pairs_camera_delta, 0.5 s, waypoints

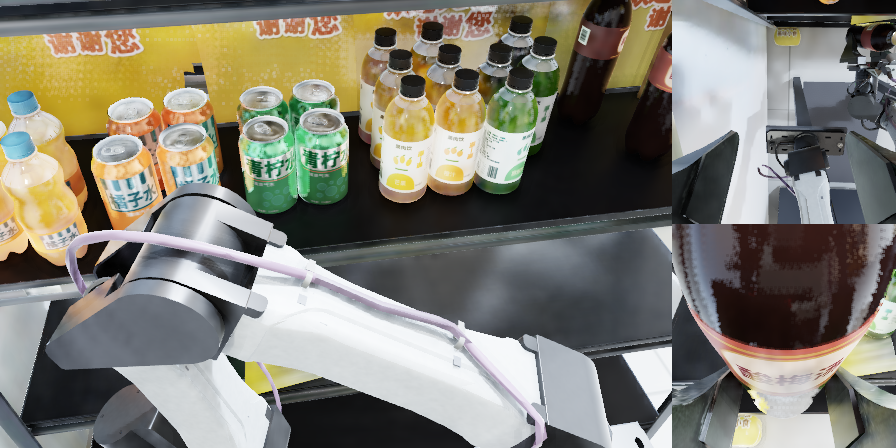R -174 167 705, -18 -55 82, 98 -1 21, 62. L -359 -79 338, -9 34 94, 98 -12 13, 87. Camera 486, 0 -73 -69

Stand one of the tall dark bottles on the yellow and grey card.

R: position x=+14 y=+40 z=+48 rotation rx=+1.3 ry=+7.7 rz=-1.9 grip=-42 | L: position x=+0 y=+0 z=+0
